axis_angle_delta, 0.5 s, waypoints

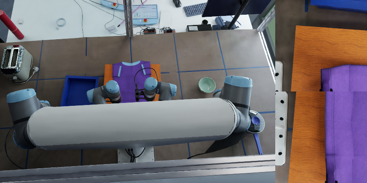R 279 -116 164, -8 0 -100, 100 0 -8, 11. L 275 111 162, -8 0 -100, 100 1 -8, 12. Camera -192 -11 1624, 36 -2 -93, -7 -100 -1

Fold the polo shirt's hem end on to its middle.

right position: 9.4 0.1 8.8; rotation: 0.15 0.99 -0.05 20.5; gripper: 0.0
left position: 9.5 0.0 8.8; rotation: -0.16 0.99 0.04 20.7; gripper: 0.0
